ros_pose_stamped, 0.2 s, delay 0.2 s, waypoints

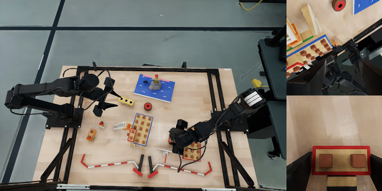R -103 -149 25, 12 48 -87, 97 -22 1, 63. L 24 152 255, 0 -78 -63, 81 -37 46, 42. Camera -307 13 1034, 42 1 -91, 2 -100 0
right_pose: {position: {x: -0.1030, y: -0.1488, z: 0.0248}, orientation: {x: -0.756, y: -0.603, z: -0.203, w: 0.157}}
right_gripper: {position: 0.0632}
left_pose: {position: {x: 0.0238, y: 0.1521, z: 0.2550}, orientation: {x: 0.804, y: 0.408, z: -0.194, w: 0.386}}
left_gripper: {position: 0.0418}

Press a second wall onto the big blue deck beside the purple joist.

right_pose: {position: {x: -0.1031, y: -0.1486, z: 0.0407}, orientation: {x: -0.756, y: -0.602, z: -0.204, w: 0.157}}
right_gripper: {position: 0.0220}
left_pose: {position: {x: 0.0241, y: 0.1520, z: 0.2540}, orientation: {x: 0.805, y: 0.411, z: -0.192, w: 0.383}}
left_gripper: {position: 0.0426}
